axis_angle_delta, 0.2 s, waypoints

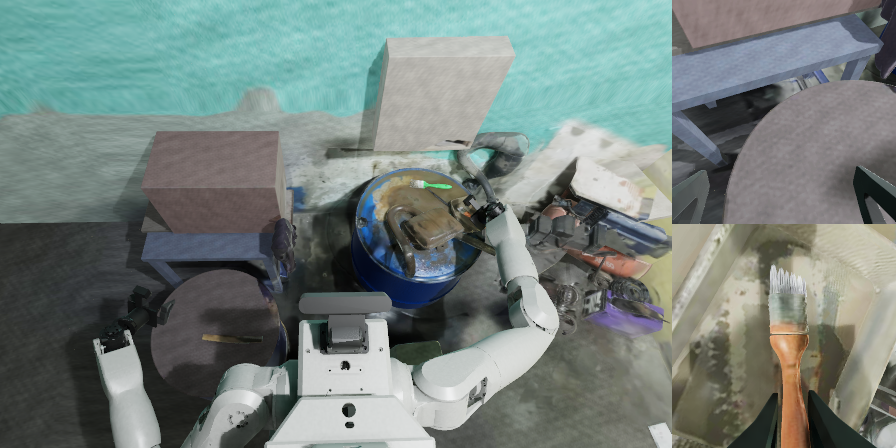R 711 -603 86, 44 1 -90, 59 -75 28, 19. L 344 592 193, 77 -29 -57, -35 -94 0, 89. Camera -80 38 1438, 50 -3 -87, -2 -100 2

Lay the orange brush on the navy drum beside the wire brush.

right position: -0.1 0.2 2.1; rotation: -0.13 0.97 0.19 0.5; gripper: 0.0
left position: 0.0 0.0 0.0; rotation: -0.32 -0.13 -0.94 0.1
